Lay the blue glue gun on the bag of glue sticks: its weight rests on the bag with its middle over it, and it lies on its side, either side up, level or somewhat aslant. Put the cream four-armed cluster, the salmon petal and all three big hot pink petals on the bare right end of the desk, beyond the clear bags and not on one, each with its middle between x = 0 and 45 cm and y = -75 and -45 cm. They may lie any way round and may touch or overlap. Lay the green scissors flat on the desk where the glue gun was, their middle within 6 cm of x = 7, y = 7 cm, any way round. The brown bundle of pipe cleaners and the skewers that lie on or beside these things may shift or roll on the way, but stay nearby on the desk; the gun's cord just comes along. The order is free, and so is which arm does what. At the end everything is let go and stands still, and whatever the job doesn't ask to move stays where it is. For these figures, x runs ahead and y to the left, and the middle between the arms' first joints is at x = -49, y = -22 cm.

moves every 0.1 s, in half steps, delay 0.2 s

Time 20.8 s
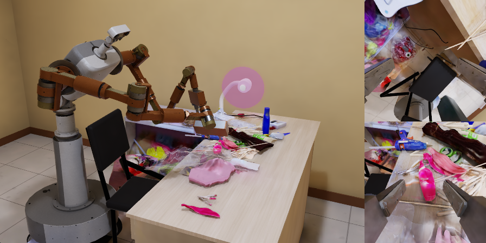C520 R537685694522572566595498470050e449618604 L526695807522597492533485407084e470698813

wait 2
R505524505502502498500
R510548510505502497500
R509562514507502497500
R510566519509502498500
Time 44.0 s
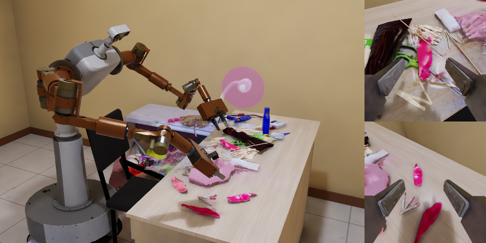C520 R532669568570568523526506403052e399600547 L551683720545572447424500436054e507667835

hold
L500528498
L501554496500504500500
L501564496
L503562496502504500500
L500552498
L500538500
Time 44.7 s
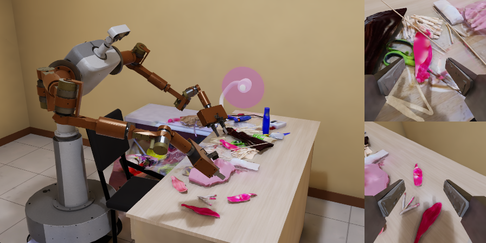C520 R532669568570568523526506403052e399600547 L550693719543572446422500438054e505670836

L500534498
L502534498e484520501
L500520500500500500494e488514500
L498506500500500500494
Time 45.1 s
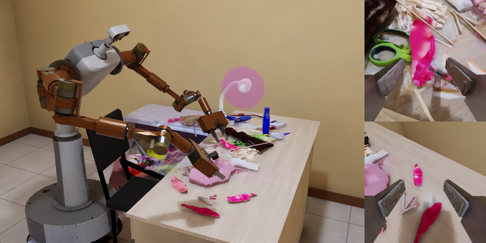C520 R532669568570568523526506403052e399600547 L551702719543573446421501438054e503673837

L500500500500500500488
L500500500500500500488
L500500500500500500488
L500500500500500500488
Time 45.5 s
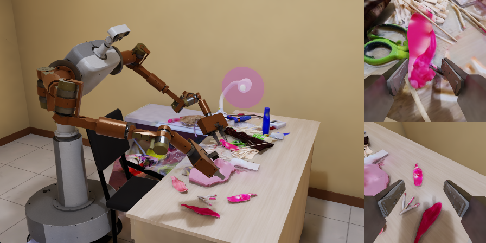C520 R532669568570568523526506403052e399600547 L551703719543572446421500438039e501674837

L500500500500500500488
L500500500500500500488
L500500500500500500488
L500500500500500500488
